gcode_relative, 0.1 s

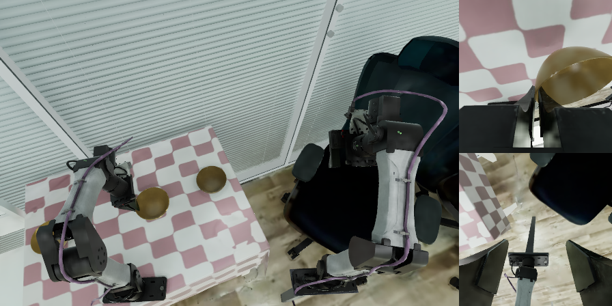R 278 -357 296, 45 0 -89, -1 -100 -1, 87. L 247 316 106, 7 -20 -98, 23 -95 21, 5. Camera -99 1 953, 55 -2 -84, -4 -100 -1

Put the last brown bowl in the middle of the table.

T2 G91 G1 X8.0 Y18.9 Z-3.7 A0.1 B0.3 C-0.2 S0.0
